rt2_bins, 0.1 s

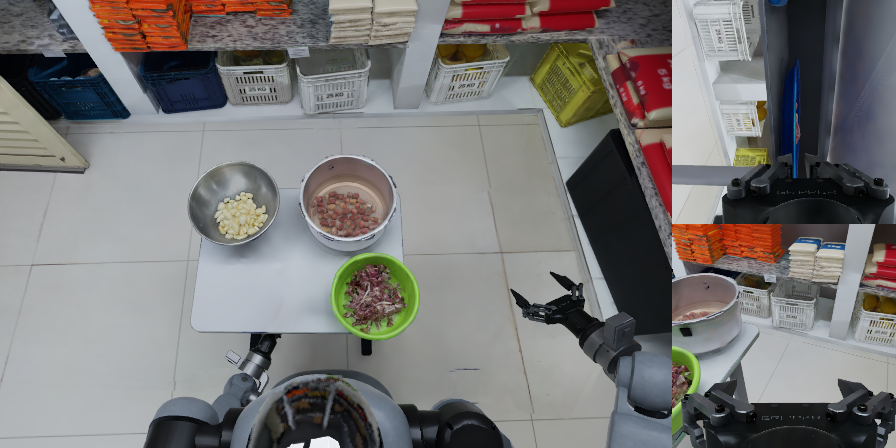R 301 -471 410, 77 30 -57, 36 -93 0, 102. L 346 107 23, 89 -46 -6, 5 -2 100, 14. Camera 57 -15 1344, 38 -2 -92, -2 -100 1

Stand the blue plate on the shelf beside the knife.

0 128 128 128 128 128 128 0 124 130 128 128 128 128 222
